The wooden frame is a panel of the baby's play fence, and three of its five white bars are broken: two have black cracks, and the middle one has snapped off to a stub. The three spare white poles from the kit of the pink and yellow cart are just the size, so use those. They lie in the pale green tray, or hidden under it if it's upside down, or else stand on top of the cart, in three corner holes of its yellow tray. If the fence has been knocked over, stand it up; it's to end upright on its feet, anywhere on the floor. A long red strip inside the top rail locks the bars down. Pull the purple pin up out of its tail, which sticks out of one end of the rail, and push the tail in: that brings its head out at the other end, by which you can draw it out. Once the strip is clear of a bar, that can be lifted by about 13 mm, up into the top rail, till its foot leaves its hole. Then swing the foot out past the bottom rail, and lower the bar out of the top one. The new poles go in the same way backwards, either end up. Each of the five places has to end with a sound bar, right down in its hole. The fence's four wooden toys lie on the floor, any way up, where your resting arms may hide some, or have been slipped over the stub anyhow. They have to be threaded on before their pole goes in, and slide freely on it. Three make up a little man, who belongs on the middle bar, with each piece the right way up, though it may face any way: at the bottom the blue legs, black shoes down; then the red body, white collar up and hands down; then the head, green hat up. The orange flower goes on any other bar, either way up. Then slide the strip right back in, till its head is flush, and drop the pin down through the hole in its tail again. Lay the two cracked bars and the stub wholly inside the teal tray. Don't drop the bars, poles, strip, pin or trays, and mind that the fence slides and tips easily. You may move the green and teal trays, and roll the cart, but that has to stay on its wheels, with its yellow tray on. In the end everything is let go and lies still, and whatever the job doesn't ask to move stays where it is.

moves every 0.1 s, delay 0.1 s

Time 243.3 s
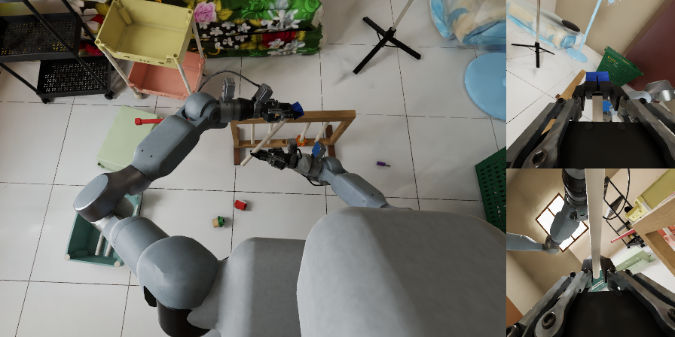C575 R499721327404473510492559580015e612696254 L538697352596522515524453415036e413666273

L498499500502497495490
L498499500501497494490
L498499499501497494490
L498500500501496493490
L497500500501496493490
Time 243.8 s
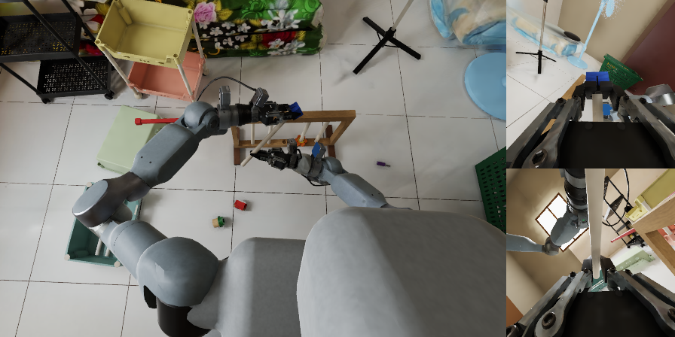C575 R499721327404473510492559580015e612696254 L537697352597513520524453415036e412668269

L497501499502495491490
L497500499503493488490
L498502498502494489490
L498503498501495492490
L499501499500498495490
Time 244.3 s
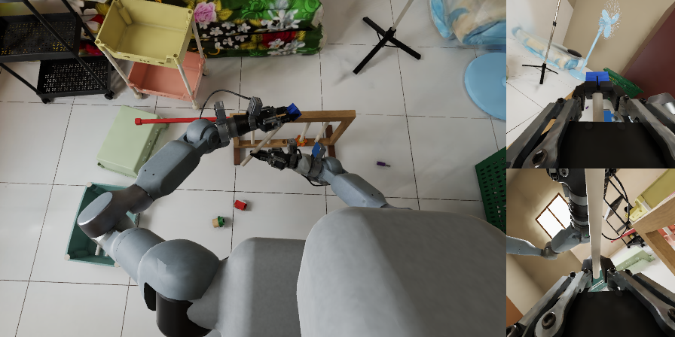C575 R499721327404473510492559580015e612696254 L536697352595496530525453415036e412673263

hold
hold
hold
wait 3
L498500500501497496490
L496501499502495492490
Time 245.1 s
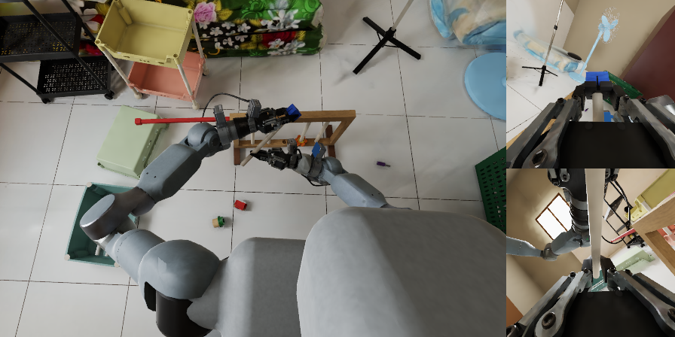C575 R499721327404473510492559580015e612696254 L536697352595492532524452416036e413674261

L493507494501496493490
L489511492500498496490
L485514489
L482517487
L481518487
